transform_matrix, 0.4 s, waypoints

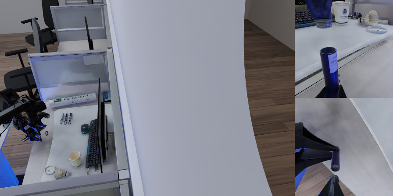R 335 -19 154, -1 -2 -100, 82 -58 0, 3. L 327 -15 70, 71 -70 -8, -70 -72 2, 11. Camera 874 -1278 1305, 13 79 -60, 99 -16 0
right matrix: 0.575 0.818 -0.015 0.335 0.818 -0.576 -0.016 -0.019 -0.022 -0.003 -1.000 0.154; gripper: 0.003
left matrix: 0.067 -0.697 0.714 0.327 -0.039 -0.717 -0.696 -0.015 0.997 0.019 -0.075 0.070; gripper: 0.011

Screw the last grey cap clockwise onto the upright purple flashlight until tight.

right matrix: 0.579 0.815 -0.022 0.334 0.815 -0.579 -0.024 -0.020 -0.032 -0.004 -0.999 0.152; gripper: 0.000
left matrix: 0.066 -0.698 0.713 0.327 -0.040 -0.716 -0.697 -0.015 0.997 0.018 -0.075 0.070; gripper: 0.000
